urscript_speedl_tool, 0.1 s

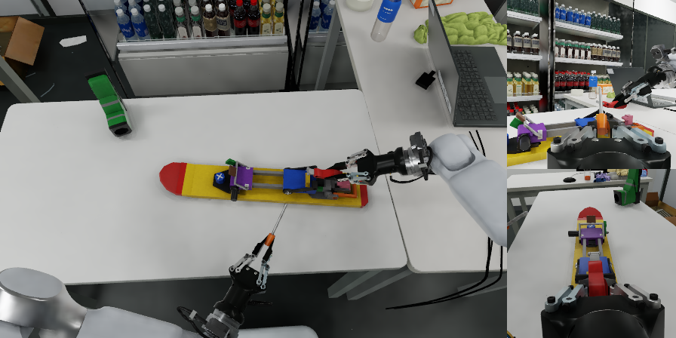R 197 796 405, -87 49 6, 7 1 100, 22. L 38 777 223, 49 2 87, 87 -4 -49, 15. Camera 896, 0 88 47, 100 0 0

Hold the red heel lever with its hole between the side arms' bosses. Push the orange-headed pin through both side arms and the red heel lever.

speedl(in_tool([0.000, 0.000, 0.000, 0.00, 0.00, 0.00]), a=5) # right
rq_move(235) # right
speedl(in_tool([-0.057, 0.054, 0.040, 0.27, -0.20, -0.64]), a=5) # left
rq_move(255) # left
